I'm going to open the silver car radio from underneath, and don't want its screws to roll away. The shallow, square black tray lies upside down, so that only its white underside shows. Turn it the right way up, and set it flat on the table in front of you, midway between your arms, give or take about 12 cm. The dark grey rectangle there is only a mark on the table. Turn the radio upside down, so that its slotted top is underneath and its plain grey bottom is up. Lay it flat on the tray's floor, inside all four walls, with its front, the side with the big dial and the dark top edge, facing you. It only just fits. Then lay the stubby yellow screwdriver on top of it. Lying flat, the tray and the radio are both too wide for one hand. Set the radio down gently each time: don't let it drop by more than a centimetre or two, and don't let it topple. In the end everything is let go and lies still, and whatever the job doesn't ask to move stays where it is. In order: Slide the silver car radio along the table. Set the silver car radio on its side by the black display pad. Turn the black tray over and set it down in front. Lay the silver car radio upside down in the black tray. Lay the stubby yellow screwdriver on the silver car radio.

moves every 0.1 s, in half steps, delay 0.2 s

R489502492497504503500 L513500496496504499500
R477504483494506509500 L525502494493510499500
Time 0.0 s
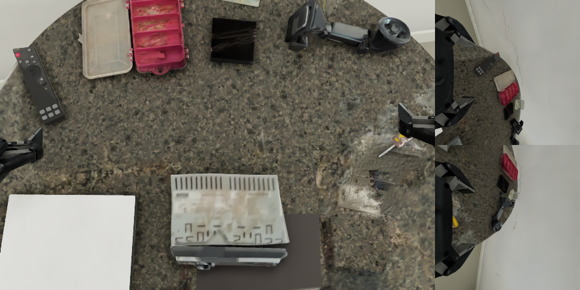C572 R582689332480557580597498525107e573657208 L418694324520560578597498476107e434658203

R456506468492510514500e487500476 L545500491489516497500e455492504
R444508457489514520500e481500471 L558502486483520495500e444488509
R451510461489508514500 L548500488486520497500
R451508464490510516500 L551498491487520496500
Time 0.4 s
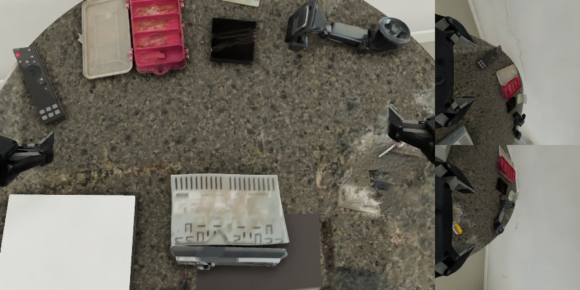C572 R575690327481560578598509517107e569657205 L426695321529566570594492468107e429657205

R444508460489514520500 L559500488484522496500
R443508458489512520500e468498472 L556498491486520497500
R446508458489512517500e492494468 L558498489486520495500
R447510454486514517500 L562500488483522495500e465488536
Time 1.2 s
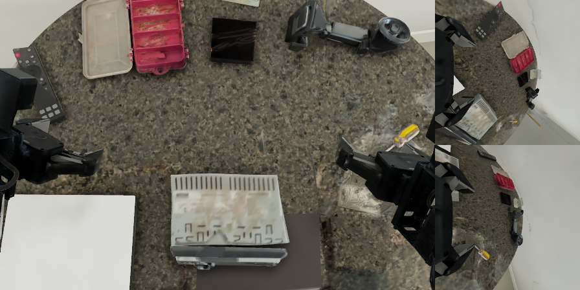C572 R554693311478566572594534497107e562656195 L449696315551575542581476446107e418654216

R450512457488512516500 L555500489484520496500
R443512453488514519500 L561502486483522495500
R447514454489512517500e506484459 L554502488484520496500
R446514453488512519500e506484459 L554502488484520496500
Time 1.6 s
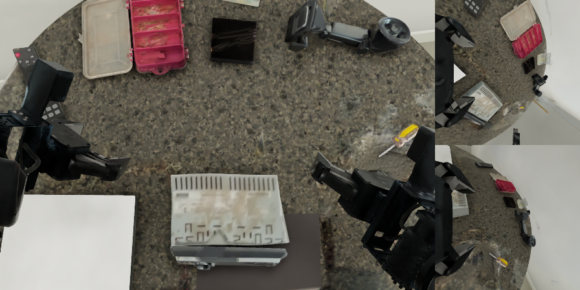C572 R544695303477569568587546484107e562654188 L461697312559577524571465438107e416652224

R443516450485512519500 L558502486484522496500
R446516453486510517500 L555502489484520496500
R444514454488512519500e501482465 L555502489484520496500
R440514450486514520500e505480463 L561502486483522495500
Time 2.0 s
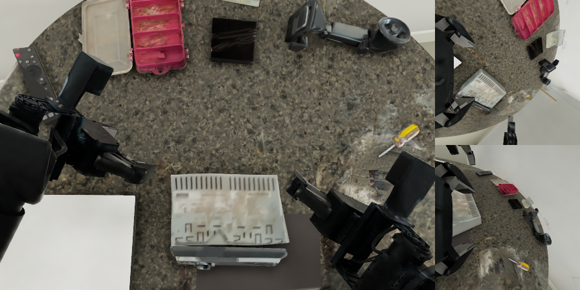C572 R533696295474571565579555472107e561651180 L472698308564577506560456433107e417649234

R444516449486510517500 L556502488484520496500
R443514450486510517500 L555502489484520496500
R441512451486514520500e497480469 L561502486483522495500
R441512451486512520500e504482473 L556500488484522496500
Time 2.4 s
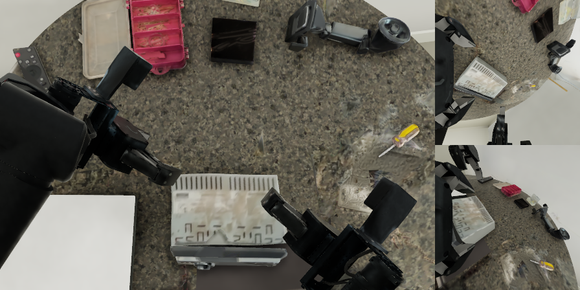C572 R523698287471573562568561460107e560647174 L484699305566574488548445432107e421646243

R450514454488508516500 L548500491487518496500
R458510462490508513500 L540500494489514497500
R464508471492508511500e507492487 L532502492490512499500
R470506476492504509500e520496494 L527500495493510499500
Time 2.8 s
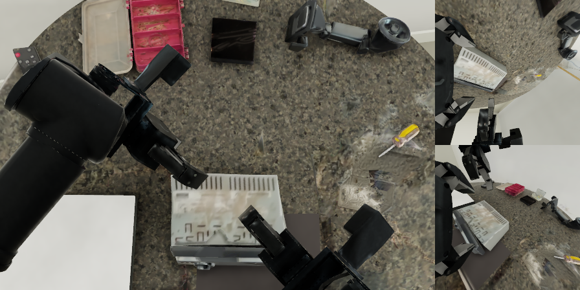C572 R514700280467574559557565450107e560644169 L494699302566569472537437432107e426643251

R477506478494502506500 L521500495494508497500
R483504486497502506500 L517500497496506499500
R486504486496502504500e527502504 L513502498497504500500
R486502489496502504500e538504509 L513500498497504500500
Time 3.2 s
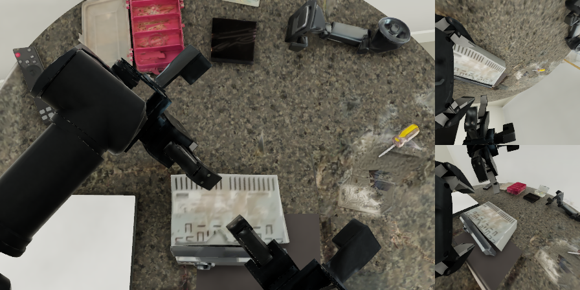C572 R509701276465574557552566446107e561643168 L498699301565567465533433433107e430641255

R484504488497500503500 L511500497496506499500e503486517
R486504489 L514500497497506497500e502486518
R486502489497502503500e526502508 L507502501499504501500
R490502493e538506515
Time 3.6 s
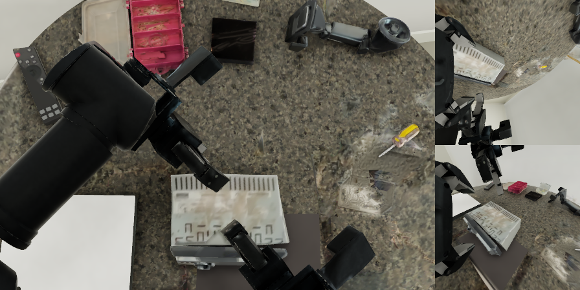C572 R507701274465574557549566444107e566644169 L502699300565565461529431434107e432640258

R494502494
hold
hold
hold
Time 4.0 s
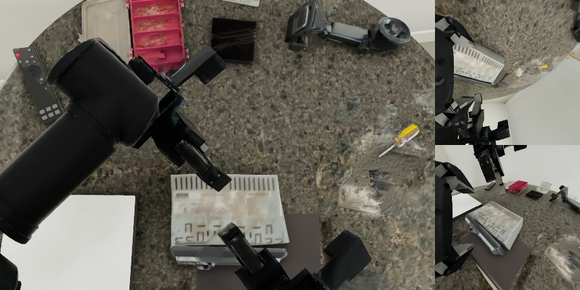C572 R506701274464575556548566443107e569644170 L502699300564566460529431434107e432639259

hold
R499520501 L501518499
R499538504 L501536496
R499558510e522518532 L500560489499500499500
R502568516500502503500e525522543 L500572486
R500552511 L498556487
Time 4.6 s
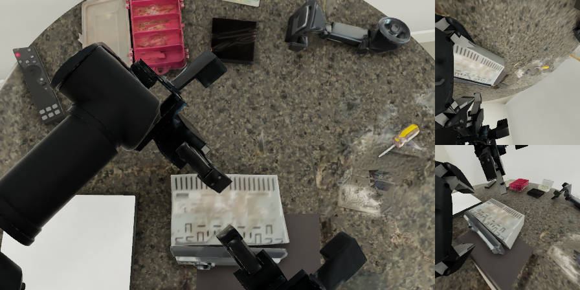C572 R506708274464575556547566442107e570646172 L502705300565565460528431434107e434640258

R502530518501496499500 L497532480499496501500
R500518528501494499500e525516543 L495520476500494500500
R512510537506482497500e553516560 L483514475499482501500
R519502538508468494500 L473508479496470504500e458524451
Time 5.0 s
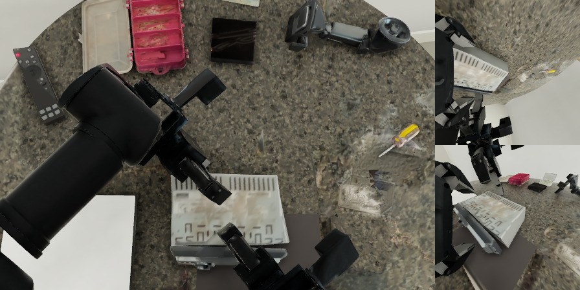C572 R506716277463574555548567443107e575649180 L502713297565565461530431435107e434643254

R526496548511464494500 L473504474494464503500e459530438
R528494555513464496500 L476502471494464503500
R525494560514464494500 L483502466494462503500
R519494563513464496500 L487504465493462502500
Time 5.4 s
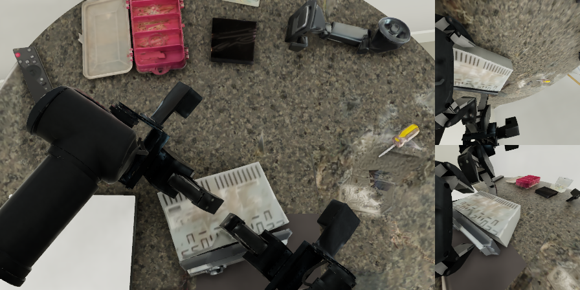C572 R508717283451573548562568460107e585650193 L497714294570567476547431445107e429649243

R511492566513464498500 L497502463494460500500
R504492568513464498500 L501502462494460500500
R494492567513462498500 L509502459493460499500e541528406
R487488568514462500500 L512502462493462499500e550520409
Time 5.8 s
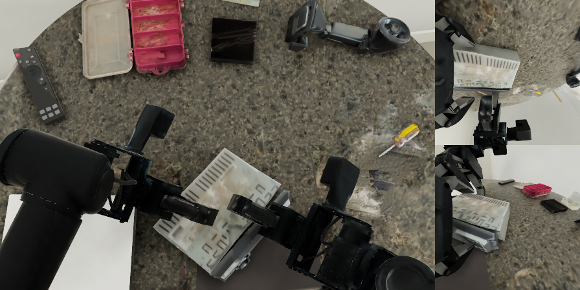C572 R511717293441571538571568482107e592650211 L494715288572569494562432462107e433656226

R480488567513462501500 L516502463493462499500
R477490564513464501500 L525502466494460500500
R470488563513464501500 L532502467493460499500
R460488556511462503500 L531504471493460499500
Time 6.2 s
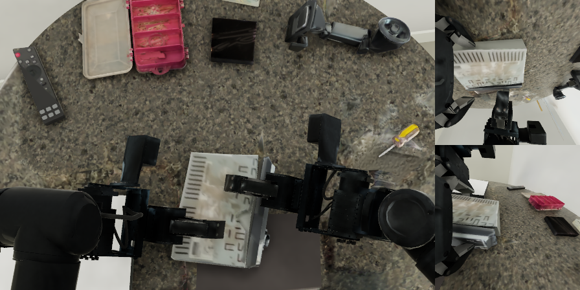C572 R508716304432568526572569507107e591648231 L498715282570570511571432483107e442659209

R450486549510462504500 L534506477492462500500
R447486540510462504500 L539508477492464500500
R443486533509462506500 L549506487493464499500
R440486525509460506500 L554504491491464497500
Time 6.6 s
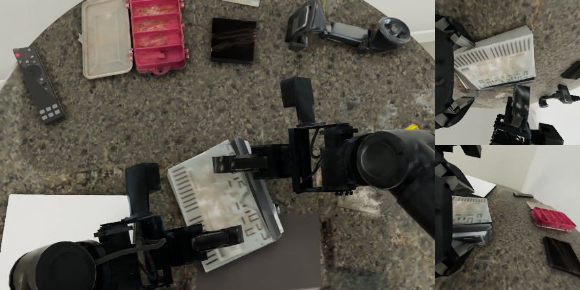C572 R500716312425565512565569531107e584644249 L504715280564571528573432506107e446658195

R439488514509460506500 L555502501491464497500
R439490508509462506500 L555502509493464499500
R442492499509462506500 L555500518494466497500e503500500
R443494492507462507500 L554500525494466497500e503504514
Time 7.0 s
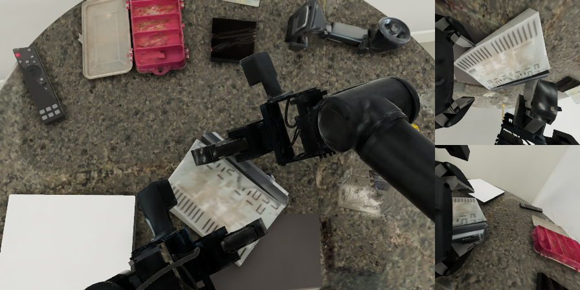C572 R490714315422562494551569551107e572638263 L513716282555573542567432530107e448656189

R450494488506466506500 L544502532496470499500
R454496484504468504500 L540500533497472497500
R467492493504476504500 L530492521497478497500e502506527
R475490503503482503500 L521488507497486500500e497504517
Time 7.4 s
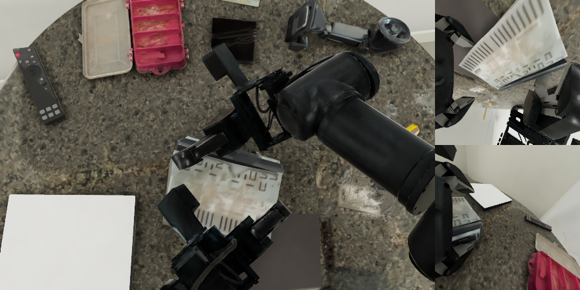C572 R481713313422559478534569564107e560633270 L522716288545573552556432548107e450657190

R490466519501492501500 L508468489
R496444524 L500446477
R519444535499512499500 L476448471503506500500e439498488
R536456540496522499500 L457462467504514499500e408498497
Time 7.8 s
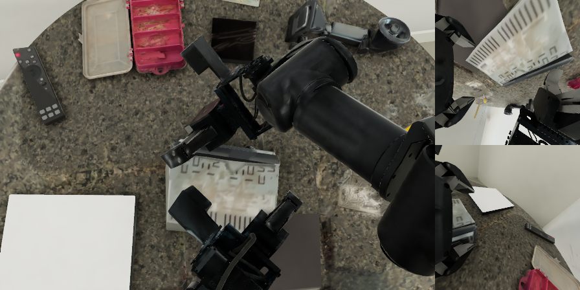C572 R478708315424558472528569567107e555629272 L525710287542574553553433552107e447657192

R553476540494530497500 L437480467506518503500
R556490537493534496500 L434486470506518503500
R540498522494522500500 L450498480503512503500
R543496514494524500500 L448498491503512503500e429484510
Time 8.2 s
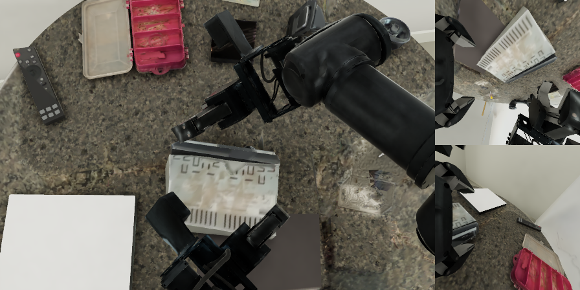C572 R487702323421560486543570557107e566629272 L515704280548572550558431544107e432655190

R552494509493532499500 L436492494504518501500e415478515
R545500505493522499500 L448496502507512504500
R547502495493522499500 L446494509506510503500
R552496495493530499500 L439492508504516501500
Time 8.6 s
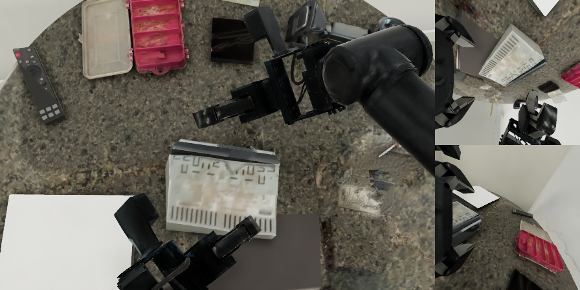C572 R496702326421561497553571547107e576632267 L505704279552571547563431536107e418652192

R552502495496522499500 L442496514504512504500
R546504481494524497500 L451494525506512503500
R548496471491532497500 L447492532507518501500
R562502457490538499500 L430494552507520504500
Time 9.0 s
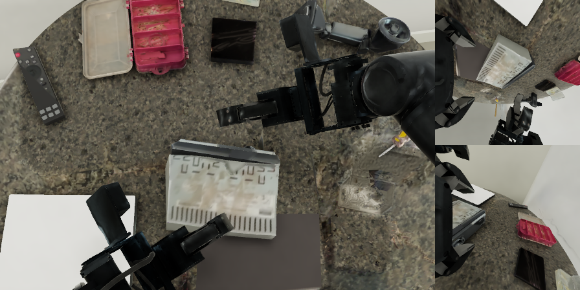C572 R504700326422562510561571534107e585637258 L497702280557570543565430528107e408648196

R559506448491538497500 L436494558507520504500
R535508458493522499500 L458494543506510506500
R525508454493520499500e513528423 L468496544504510504500
R522500454494528497500e510530409 L477494547504516501500
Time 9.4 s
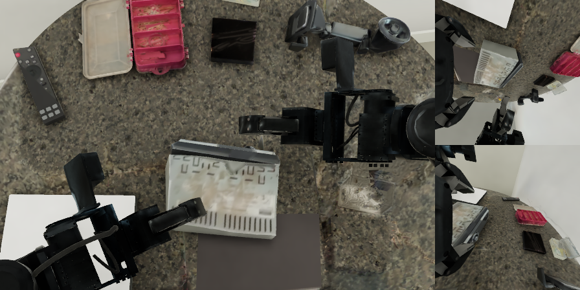C572 R514700318427565523568571515107e594643242 L486701289561570539570430517107e401645206

R513502455493522502500 L472496549506510503500
R508506455493518502500 L485494541504508501500
R508502466496520499500 L492498534501510501500
R504502462496516499500 L491496538504510501500
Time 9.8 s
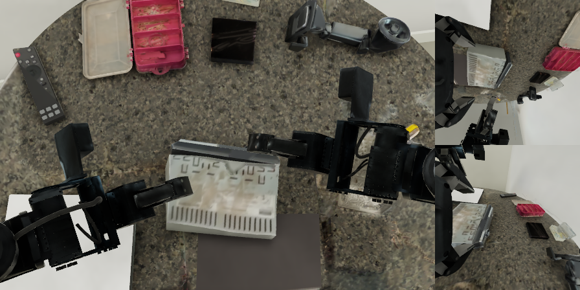C572 R517700312433567533571571501107e596647228 L483701295564569534571430509107e399643214

R501502467496512499500 L495496531504508501500
R502500475497510500500 L495498526501506501500e509504522
R501500479497510500500 L497496520
R501500482497508500500 L496496521503502500500
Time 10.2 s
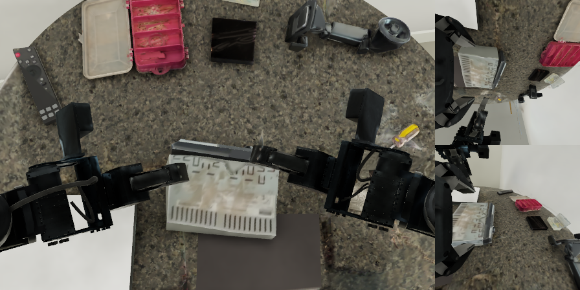C572 R518700306438568538572569493107e596648219 L482701301566569531572430503107e400643221

R498500484499508501500 L496498518503504500500
R501500487497508500500 L496498516
R501500484497508500500 L496498516501504501500
R500498492 L499498510
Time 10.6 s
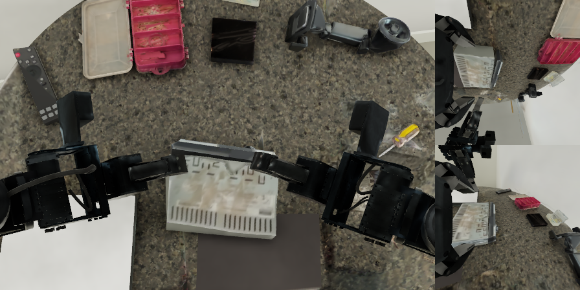C572 R519700303440570540572569487107e596648215 L481700305566569530572430501107e401643224

R500500494 L499500507
L500500500
hold
hold
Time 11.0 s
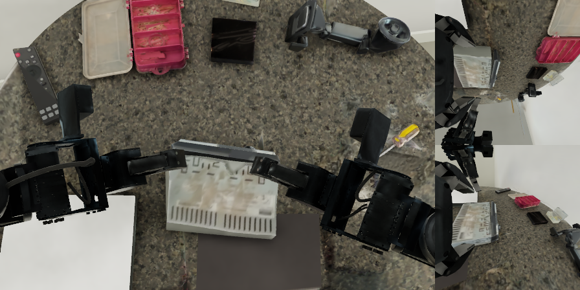C572 R519700302441569541571569485107e595649214 L481700306567569529572430500107e403643227

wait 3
R496512516494502500500 L507512518493502502500
R493522533489504500500 L516524535489504503500
R488536544489504500500 L523536548489502503500
R487546545490502502500 L525546546489502503500
R486542534492500500500 L522542535490502502500
R488538521 L517538522
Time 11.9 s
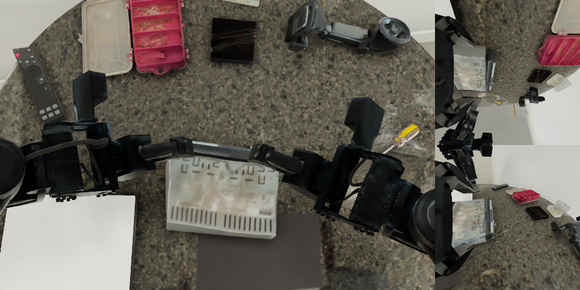C572 R518708309442573537570568478107e591651219 L485708312566572522573432504107e408644236

R486538512 L511538511
R487538504 L510538504
R490528504 L509528506
R486516503 L513516501
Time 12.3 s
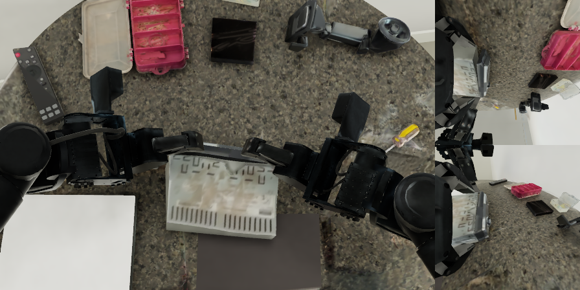C572 R516715312442574536571567477107e587652225 L487715315565573520574432505107e414644242

R482508502 L517508497
R479504499 L518504495
R482504499 L517506494
R484502499 L515502496
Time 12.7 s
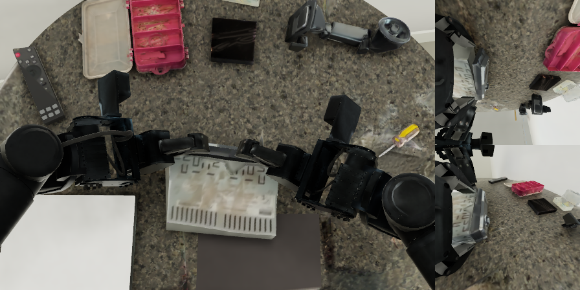C572 R513717312442574536571567477107e585652226 L490717315565573520574432506107e416645242

R480498497 L518498493
R476496496 L521496490
R477494495 L521496490
R477494495 L521496490500504494500
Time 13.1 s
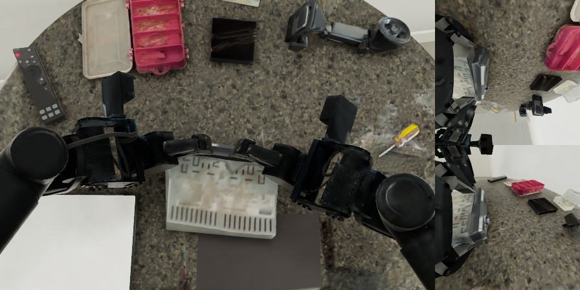C572 R513718313444575536572565476107e584653226 L490718316564574521575434506107e417645242

R477494492500498506500 L521496490500504494500
R477494492500498506500 L521496490
R477494492500498506500 L521496490
R477494492500496506500 L521496490
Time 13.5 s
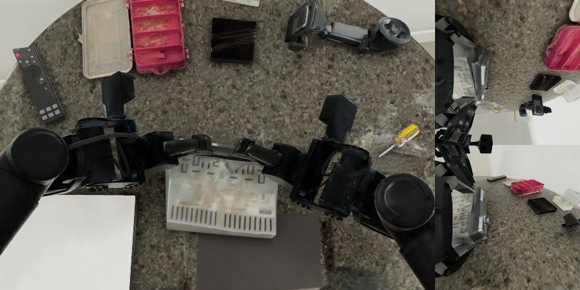C572 R513718313445575537572565476107e584653226 L490718316564574521575434505107e417646242

R477494492500496506500 L521496490
R477494492500496506500 L521496490
R477486492499498507500 L521490490
R477480492499498507500 L521482490
R476460493504496507500 L522462491503502494500
R473442496511496505500 L523444494507502493500
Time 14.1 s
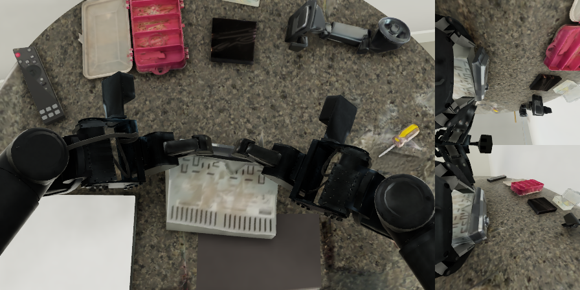C572 R513718313445575536572565475107e584653225 L490718315563575521575434505107e416646241

R473438496521496504500 L525440494521502490500
R473444491533496504500 L525444491532502490500
R473448485538496504500 L525450480537504488500
R471454478537494502500 L525454477537506488500
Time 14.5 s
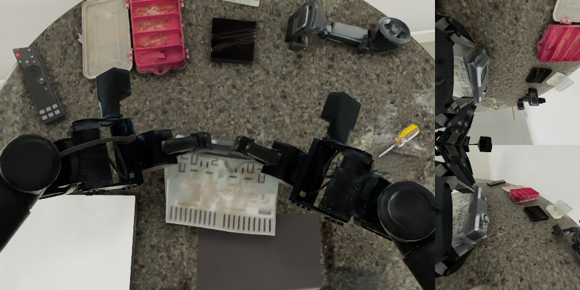C572 R513709314447570547573566485107e586653220 L490709316564570532575434497107e412646235

R469456475535494504500 L524456476535506490500
R469456475535494504500 L525456477535504490500
R469460475535492504500 L524456478537504488500
R467460479535492504500 L524458481537504488500
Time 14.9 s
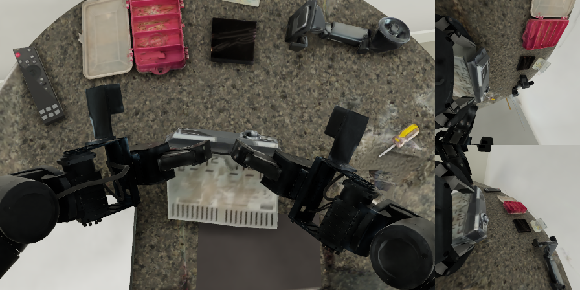C572 R513701314449556565576565504107e589652211 L490701315566557549573435478107e406647224

R469462483537492502500e490502465 L522460486535504490500e504510453
R469462489537490502500 L522462488534504491500e511512457
R466466501535490504500 L520462500535500490500
R466472509534490502500 L523464508538500490500
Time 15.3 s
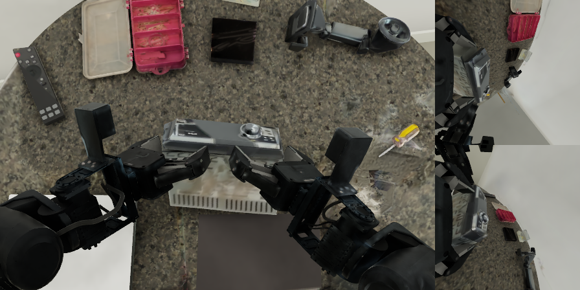C572 R512694314449537577578559523107e589652205 L490695315567540563572442461107e405647216

R465476519534490502500 L521472515537500491500
R465474527537488502500 L523478519535500492500
R465478544537486502500 L522482535535498492500
R464486557535482504500 L522490546534496494500
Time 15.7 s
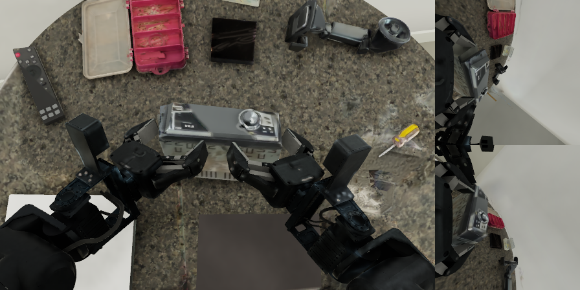C572 R511690319446518583578548540107e585653207 L489689321565519573572454448107e411650213

R464492566533482504500 L521496553530496495500
R466496564525484502500 L522500552524496495500
R465494553520486503500 L523498545520498497500
R465496542514488503500 L525500538513500498500
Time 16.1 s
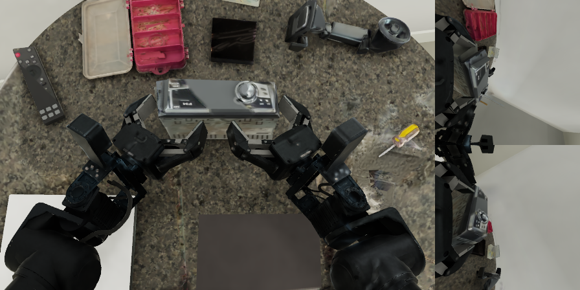C572 R510690332440500580574538555107e577656218 L488690332560502580575464444107e421654218

R467500532509490503500 L523502531507504498500
R465498525506492503500 L524500524506504497500
R466496517504492501500e484494543 L526496519506504497500
R468494508504492501500e495492534 L527494509504506499500
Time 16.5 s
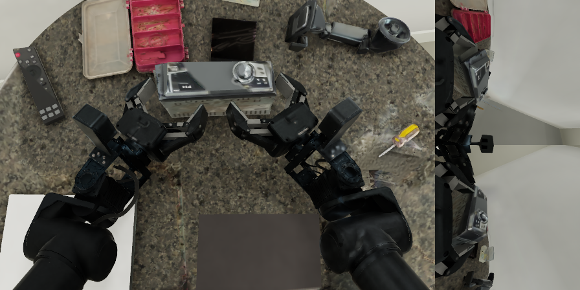C572 R510692341439495579573535559107e571656228 L487692339558497581576467444107e428656224

R467500499503490500500 L527496504504506499500
R467506496503490500500 L528500500503506497500
R467506493501492501500 L528502500503506497500e509496522
R465502493501492501500 L525500500503506497500e506494523
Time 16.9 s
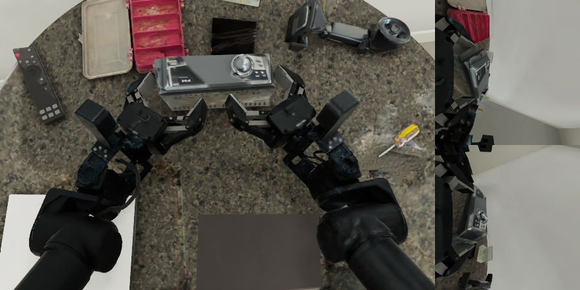C572 R510694343438495579573534559107e570655232 L487694342558497581576467444107e431655228

R466502492501492501500 L528502497503508500500
R464504491503492503500 L528502494503508500500
R467502488501492501500e495496517 L531498494501506499500
R467502488499492501500e502496513 L531498491501506499500
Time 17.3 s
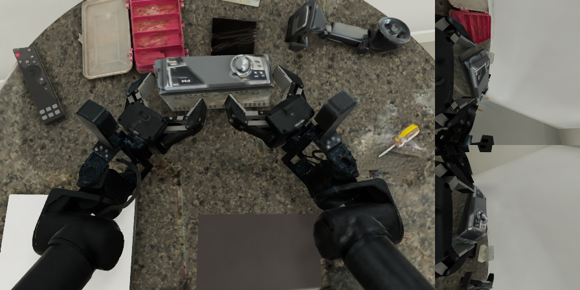C572 R509695344439494579573534560107e568655234 L487695343558496582576468444107e432655230

R467504485500490497500 L531496491501506499500
R467502485500490500500 L531496491500508500500
R469502483500490500500 L532496490500508500500
R469502483500490500500 L531496488500508500500
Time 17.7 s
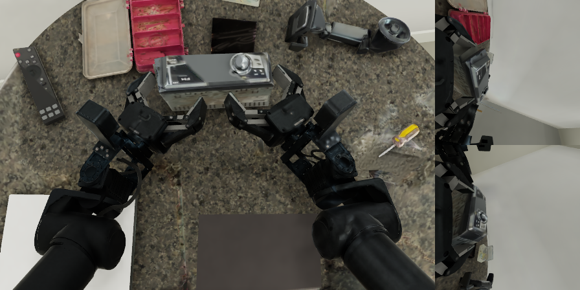C572 R509695345439493579573534559107e568654236 L487695343557496582577468445107e433655231

R469502483500490500500 L531496488501508499500
R469502483500490500500 L531496488501508499500
R467502485500492500500 L530496490501508499500
R467502485500492500500 L531496491501508499500
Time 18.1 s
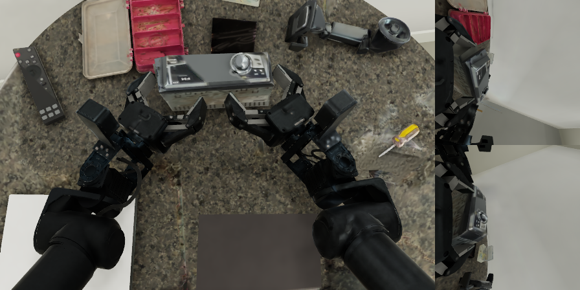C572 R509695345439493579573534559107e568654236 L487695343558496582577468444107e432655231

R467502485500492500500 L531496491501506499500
R467502485500492500500 L531496491501506499500
R467502485500490500500 L530496490500506500500
R467502485499490501500 L530496490500508500500
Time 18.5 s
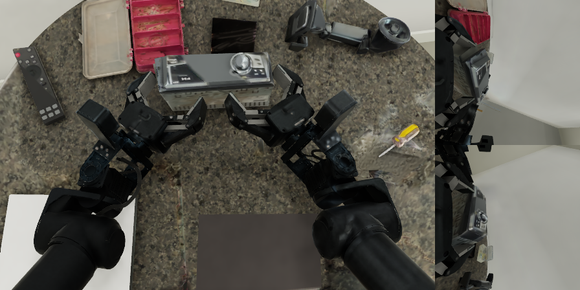C572 R510695345439493579573534559107e568654236 L487695343557496582577468444107e433655231

R466502484499492501500 L531496488501508499500
R466502484499492499500 L531496488501508499500
R466502484499492499500 L530496490501508499500
R467502482500490500500 L530496490501508499500
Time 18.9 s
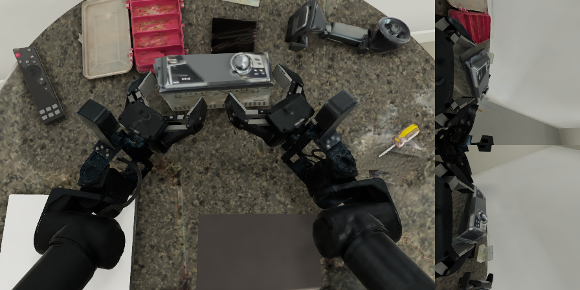C572 R510695345439493579573534559107e568654236 L487696343557496582577468444107e433655231

R467502482500490500500 L530496490500508497500
R467502482500490500500 L530496490500506497500
R467502485499490501500 L531496491500506500500
R467502485499490501500 L531496491500506500500
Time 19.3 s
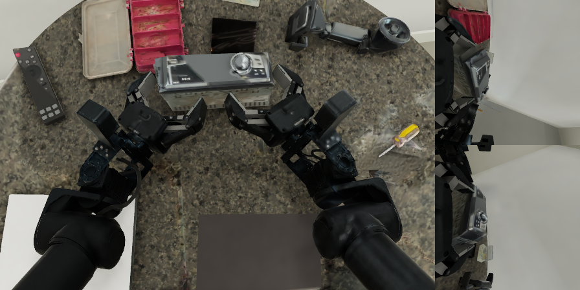C572 R510695345439494579573534559107e568654236 L487695343558496581576468444107e433655231

R467502482500490500500 L530496490501508499500
R467502482500490500500 L531496488501508499500
R467502482500492500500 L530496490501508499500
R467502482500492500500 L530496490501506499500
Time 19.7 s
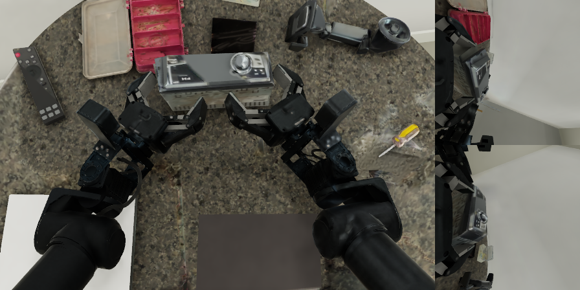C572 R510695345439493579573534559107e568654236 L487696343558496582577468444107e433655231

R466502484500490500500 L530496490500506497500
R467502485500490500500 L531496491499506499500
R467502485500492500500 L531496491500508500500
R466502484499492501500 L530496490501508499500
